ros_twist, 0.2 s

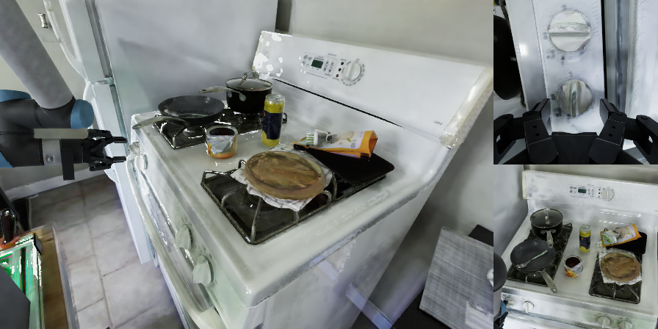R 314 432 -52, 97 0 -23, -23 10 -97, 60. Camera 256 -346 350, 49 68 -54, 83 -55 5

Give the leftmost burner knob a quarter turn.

twist: {linear: {x: -0.041, y: -0.001, z: 0.014}, angular: {x: 0.00, y: 0.00, z: 0.00}}
gripper: {position: 0.060}
